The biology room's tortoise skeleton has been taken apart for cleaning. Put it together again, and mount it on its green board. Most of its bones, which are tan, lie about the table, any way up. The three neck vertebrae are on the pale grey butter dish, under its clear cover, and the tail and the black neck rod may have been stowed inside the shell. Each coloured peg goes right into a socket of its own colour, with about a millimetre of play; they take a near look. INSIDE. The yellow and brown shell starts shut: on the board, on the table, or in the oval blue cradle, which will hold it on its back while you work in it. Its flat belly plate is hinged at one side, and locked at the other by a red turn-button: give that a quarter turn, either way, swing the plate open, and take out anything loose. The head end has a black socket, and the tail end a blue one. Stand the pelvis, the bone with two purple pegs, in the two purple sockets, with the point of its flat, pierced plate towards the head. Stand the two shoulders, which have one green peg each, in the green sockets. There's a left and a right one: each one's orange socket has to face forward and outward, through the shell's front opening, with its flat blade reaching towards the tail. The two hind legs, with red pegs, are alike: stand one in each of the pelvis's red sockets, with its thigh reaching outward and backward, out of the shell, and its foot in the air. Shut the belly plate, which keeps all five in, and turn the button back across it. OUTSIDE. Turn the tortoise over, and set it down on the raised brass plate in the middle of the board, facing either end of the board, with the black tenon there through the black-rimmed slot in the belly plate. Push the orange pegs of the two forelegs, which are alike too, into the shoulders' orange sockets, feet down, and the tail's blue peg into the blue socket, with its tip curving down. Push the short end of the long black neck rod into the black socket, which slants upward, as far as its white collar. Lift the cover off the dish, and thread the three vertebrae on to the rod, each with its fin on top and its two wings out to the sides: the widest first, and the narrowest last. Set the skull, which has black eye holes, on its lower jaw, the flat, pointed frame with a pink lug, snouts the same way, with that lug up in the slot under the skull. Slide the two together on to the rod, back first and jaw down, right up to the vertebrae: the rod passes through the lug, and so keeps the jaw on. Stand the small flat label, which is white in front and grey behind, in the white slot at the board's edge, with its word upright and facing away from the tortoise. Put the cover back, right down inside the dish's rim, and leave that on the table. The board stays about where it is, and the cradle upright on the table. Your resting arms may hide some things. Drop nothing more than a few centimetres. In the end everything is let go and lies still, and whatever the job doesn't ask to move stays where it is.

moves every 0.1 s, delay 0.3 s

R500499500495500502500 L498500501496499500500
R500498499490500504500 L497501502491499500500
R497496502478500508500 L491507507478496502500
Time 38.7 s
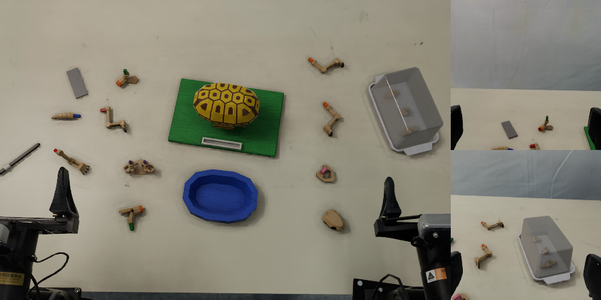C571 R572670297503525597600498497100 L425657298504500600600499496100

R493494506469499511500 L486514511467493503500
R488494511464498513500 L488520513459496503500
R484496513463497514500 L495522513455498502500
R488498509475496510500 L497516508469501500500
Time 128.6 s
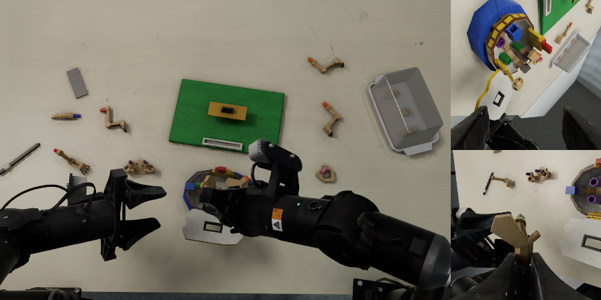C571 R490666286433570524571570493013 L470683288580552529523428565059

R517527507506469467490 L503499499499501498500
R520529508504469467490 L503499499499501498500
R523535508500471469490 L502499499
R524541508498473470490
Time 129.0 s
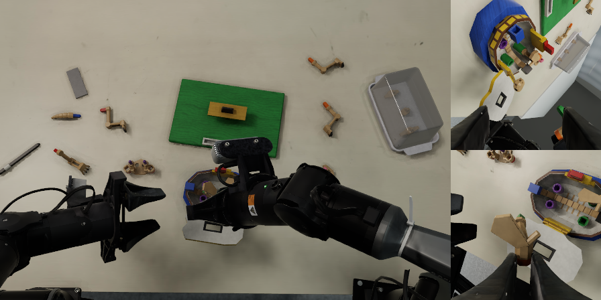C571 R493675287454587514588543522014 L469683288580552530523428565059

R520540505496479477490
R516536503496484483504
R509527502497491491490
R504520501498495495495
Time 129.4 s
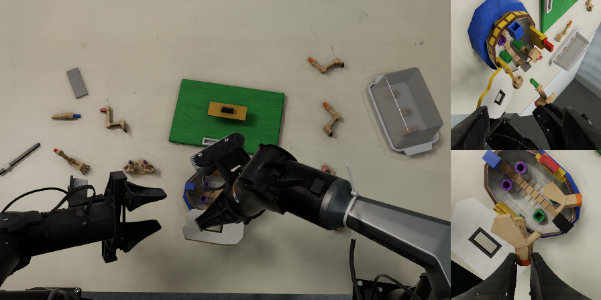C571 R502689290488599503584508553013 L470683288581550529522428566059

R501511501499497498495
R500506500500498500495
R499502500
hold
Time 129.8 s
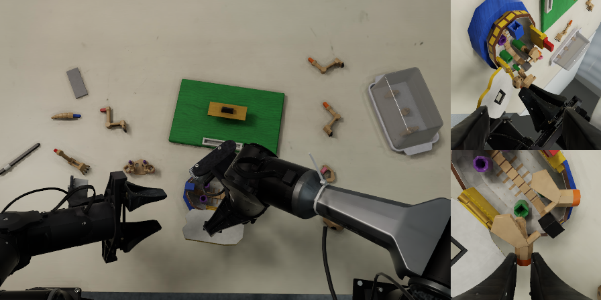C571 R505697290500600499579501561014 L470683288582550528522428566059

hold
hold
R499501501
R498503502499500500490
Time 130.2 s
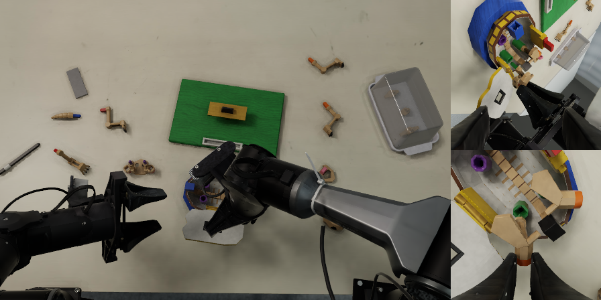C571 R505698290500600499578501562014 L470683288582550528522428566059

R499503502
R499502501
R498500501
R497500500
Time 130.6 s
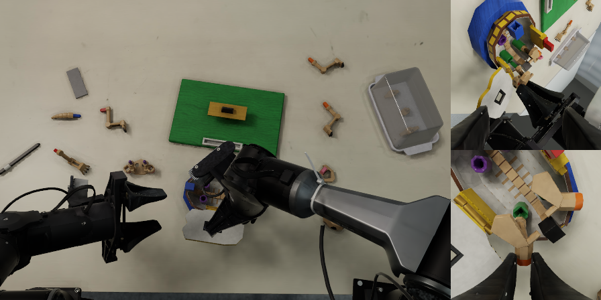C571 R505699290500600499578501563014 L470683288582550528522428566059

R497501500
R497502500
R497503500
R498504500
R499505500
R499506499
R499509499
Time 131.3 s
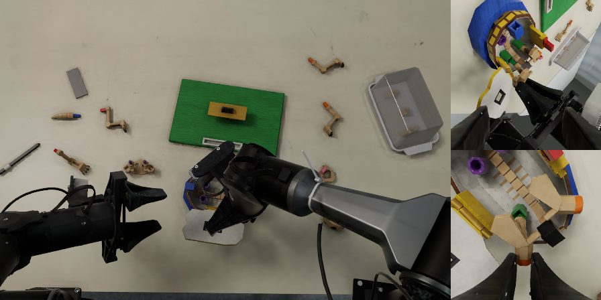C571 R505700291500600499578501563014 L470683288582550528522428566059

R500511499
R500510499
R500508499
R500505499
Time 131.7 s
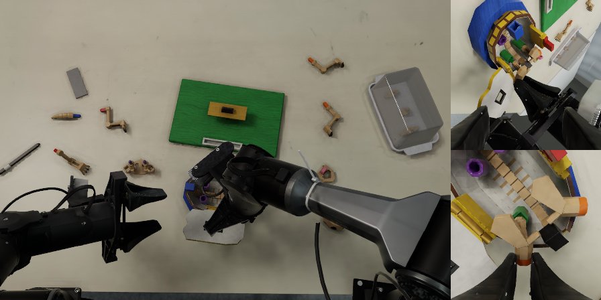C571 R505702291500600499578501563014 L470683288582550528522428566059

R500502499
R500503499
R500503499
R500502499
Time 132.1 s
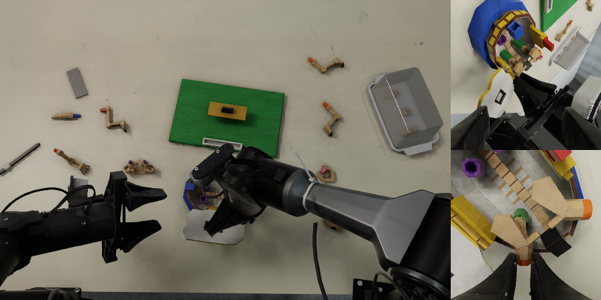C571 R505704291500600499578501563014 L470683288582550528522428566059

R500502499
R500502499
R500502499
R500502499
R500502499
R500502499
R500502499
R500502499
R500502499500500500514
R500502499500500500506
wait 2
R499497500
R500497500
R499497500
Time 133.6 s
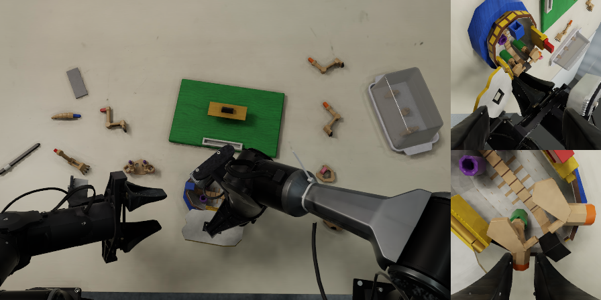C571 R505705291500600499578501563020 L470683288582550528522428566059

R499497500
R499497500
R499498501
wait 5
R500495500
R500490500
R500481500
R501473500
R501475500
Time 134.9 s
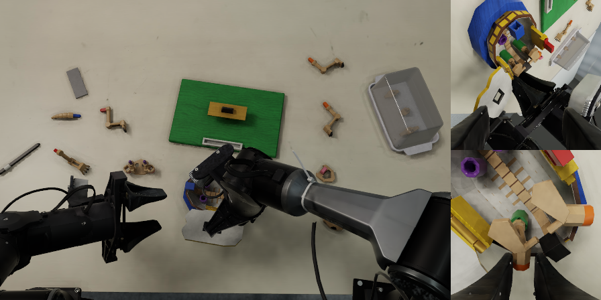C571 R505704291500600499578501563020 L470683288582550528522428566059

R501481500
R501490500
R501495500
R501497500
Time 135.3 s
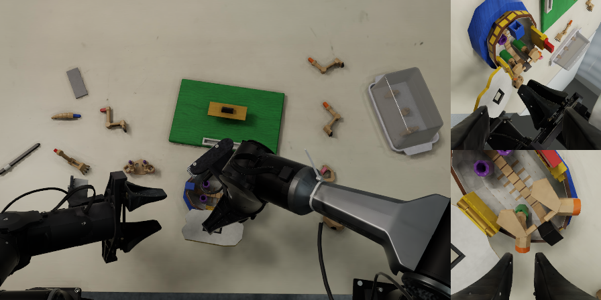C571 R504697291500600499578501563020 L470683288582550528522428566059

R500498500
hold
hold
hold
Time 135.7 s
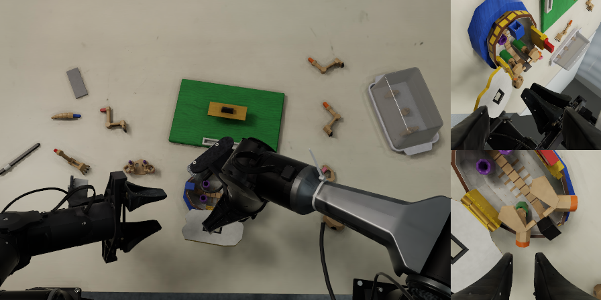C571 R505695291500600499578501563020 L470683288582550528522428566059

L498501499502504503500
L497501499504508507500
L489503500509515516500
L482504501513521523500
R497499503502495500508 L470506505516523529500
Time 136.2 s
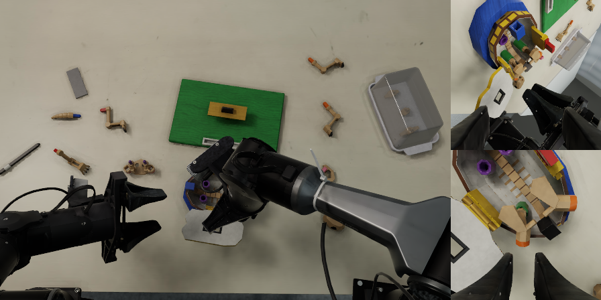C571 R505695291500600499578501563020 L470683288581551528524428565059

R493497506503489499508 L462506509517523533500
R483493513507476498500 L452502516518521536500
R476492518511465496500 L446498520519519538500
R471492521513457493514 L439491526519516539500
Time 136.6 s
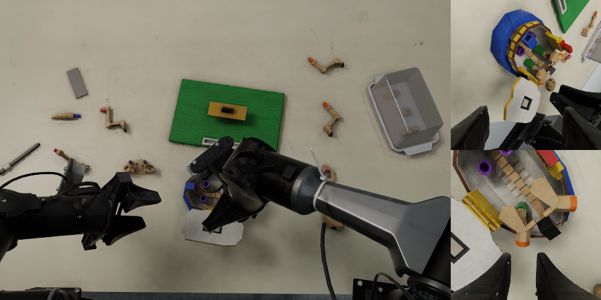C571 R504695291499600499577501564025 L464685288572567518554430547059

R470492522514454491514 L435485530519513539500
R468491521515454489507 L434476533519509538500
R467490520515454488500 L434471533519507537500
R466492518516454486515 L443469528517504531500
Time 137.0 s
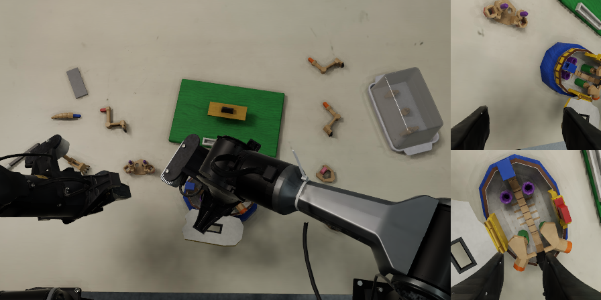C571 R495691297499599511549491587037 L448684294545588518586452519059

R466493517516454485515 L451469525515503526500
R467499515516455482507 L465474520512501518500
R468504514516457480500 L476479516510500513500
R469513511516458477515 L486485511508500508500
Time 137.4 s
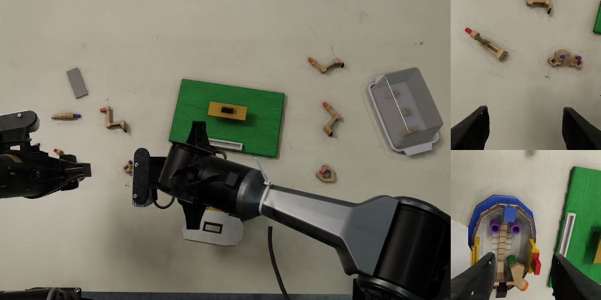C571 R485687303500597525506475597047 L431678301516595529598482506059

R470519509516459476515 L492489509507499504500
R471526506516459474508 L496490508506499502500
R472529505516460473500 L497491508506499501500
R470530502516460472515 L497491508506500501500
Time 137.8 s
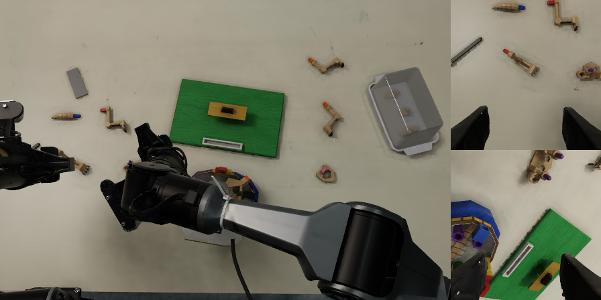C571 R472687308501590543449464578065 L422674305501594534600498503059

R469531500516461472515 L498491508506500501500
R469529498515463474508 L498492507505500501500
R471527497514465476500 L499495504503500501500
R477521497511473481500 L499498502
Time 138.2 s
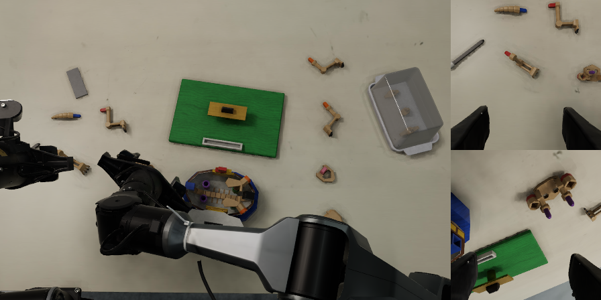C571 R464695308504582558413475542079 L421673306501593536600498503059

R483515498508481486500
R491509500505489492500
R495505501503494496500
R497504501502497498500
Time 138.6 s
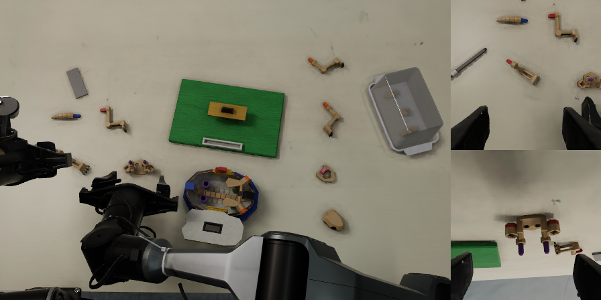C571 R455703307500573568400494507083 L421672307500592539600499503059

R498505501
R499505500
R499505500
R499504500
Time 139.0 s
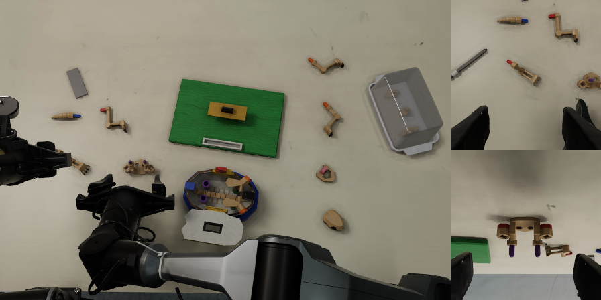C571 R454703307499571570400498501083 L421671307500592539600499503059

R499503500
R500502500
hold
hold
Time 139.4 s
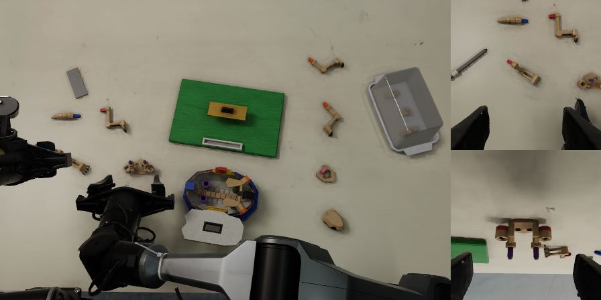C571 R454704307499571571400498500083 L421671307500592539600499503059

hold
R500506505
R500511510
R500519517
R501523523
R501521524
R500517522
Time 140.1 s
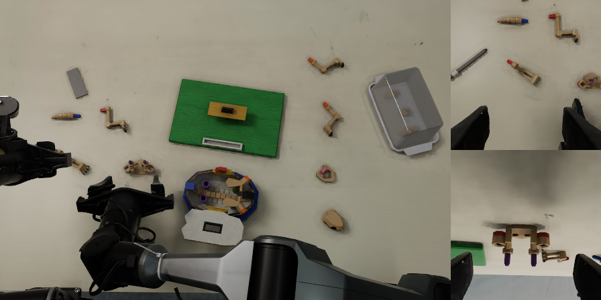C571 R453707308498571571400500498083 L421671307500592539600499503059

R500509514
R500503508
R500499504
R500499503
